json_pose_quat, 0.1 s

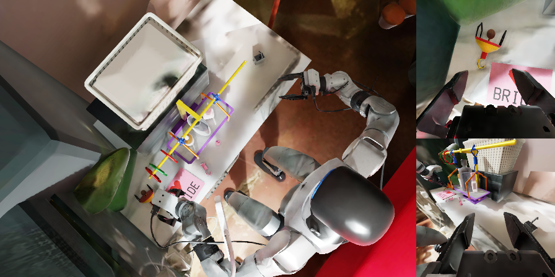R 252 -242 127, 73 66 -18, 67 -74 -2, 50. L 313 271 53, 51 26 -82, 23 -96 -17, 75. Camera 246 141 1170, 8 -11 -99, -78 -63 0
{"right": {"position": [0.252, -0.242, 0.127], "rotation": [0.234, -0.719, -0.270, -0.595], "gripper": 0.050}, "left": {"position": [0.313, 0.271, 0.053], "rotation": [0.113, -0.949, -0.088, -0.280], "gripper": 0.075}}

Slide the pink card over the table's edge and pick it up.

{"right": {"rotation": [0.235, -0.719, -0.270, -0.595]}, "left": {"position": [0.326, 0.285, 0.048], "rotation": [0.120, -0.955, -0.106, -0.251]}}
